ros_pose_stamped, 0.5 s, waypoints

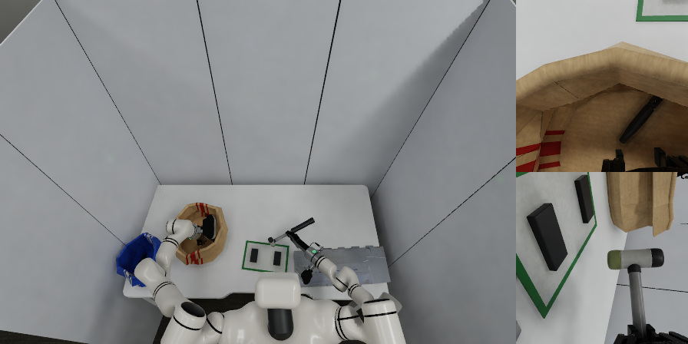R 423 -73 104, 74 58 -35, 22 28 93, 13. L 435 321 73, 27 -12 -95, -96 -3 -27, 38. Camera -104 41 1459, 54 1 -84, -2 -100 -3
right_pose: {position: {x: 0.4225, y: -0.0728, z: 0.1039}, orientation: {x: 0.326, y: 0.754, z: 0.502, w: 0.272}}
right_gripper: {position: 0.0129}
left_pose: {position: {x: 0.4347, y: 0.3206, z: 0.0727}, orientation: {x: -0.703, y: 0.695, z: -0.140, w: 0.054}}
left_gripper: {position: 0.0384}

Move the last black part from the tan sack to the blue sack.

right_pose: {position: {x: 0.4224, y: -0.0731, z: 0.1036}, orientation: {x: 0.326, y: 0.754, z: 0.501, w: 0.273}}
right_gripper: {position: 0.0000}
left_pose: {position: {x: 0.4312, y: 0.3150, z: 0.0717}, orientation: {x: -0.604, y: 0.784, z: -0.132, w: 0.055}}
left_gripper: {position: 0.0374}
